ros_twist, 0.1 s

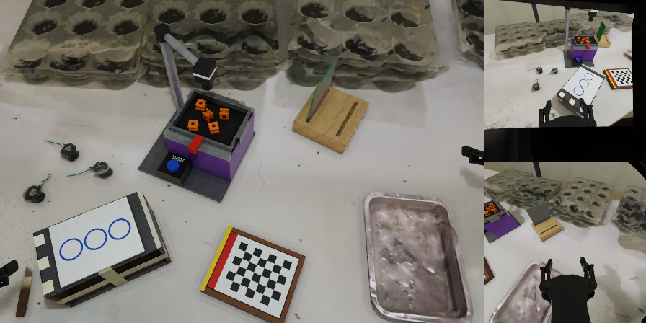R 469 -432 210, 76 31 -58, 39 -92 2, 72. L 287 411 194, 74 -37 -56, -43 -90 4, 72. Camera 125 21 752, 51 -1 -86, -3 -100 0

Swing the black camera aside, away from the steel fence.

right_twist: {linear: {x: -0.005, y: -0.012, z: -0.006}, angular: {x: -0.05, y: 0.03, z: -0.02}}
right_gripper: {position: 0.072}
left_twist: {linear: {x: 0.231, y: -0.128, z: 0.020}, angular: {x: -0.19, y: -0.22, z: -0.25}}
left_gripper: {position: 0.072}
